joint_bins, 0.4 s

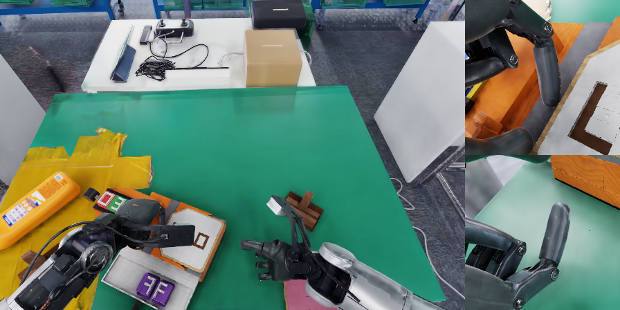R joints -29 -22 62 -81 -76 -27 31, 359 -61 73, 5 99 -10, 15 -11 -98, 29, tips 76 129 62, 55 130 143, 33 95 74, 11 104 76, -11 113 68. L joints -24 14 -36 -82 -45 -33 22, 406 155 65, -5 -13 -99, -92 40 0, 20, tips 45 -128 83, 5 -129 146, -10 -96 73, -31 -98 75, -50 -97 68. Camera 153 -23 734, 59 -2 -81, -2 -100 1

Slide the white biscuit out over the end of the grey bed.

128 128 128 128 128 128 128 82 128 128 128 128 128 128 128 128 128 128 128 128 128 128 128 136 114 134 124 114 122 130 47 128 128 128 128 128 128 128 128 128 128 128 128 128 128 128
